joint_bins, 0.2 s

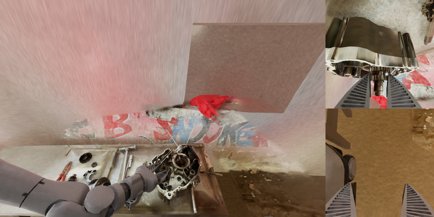R joints -94 -19 20 -119 8 -71 20, 150 -410 -120, 14 0 -99, -1 -100 0, 119. L joints -29 66 147 -138 126 12 -45, 386 22 139, 65 -54 -53, 65 76 2, 40. Base. Camera 42 23 721, 84 0 -54, 0 -100 0

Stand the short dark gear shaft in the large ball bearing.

128 128 128 128 128 128 128 253 128 128 128 128 129 129 128 131 128 128 128
